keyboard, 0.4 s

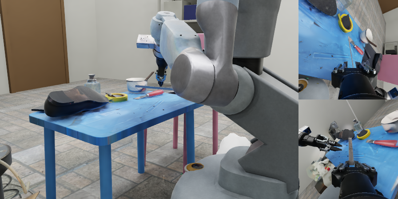R 125 214 1161, -79 42 -44, -16 56 81, 20. L 48 177 1105, 0 69 72, 17 -71 68, 31. Camera 274, 0 22 98, 100 1 0

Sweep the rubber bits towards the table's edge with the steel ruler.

R> d3 r6 s18 k6 e10 l3 x14 L> x1
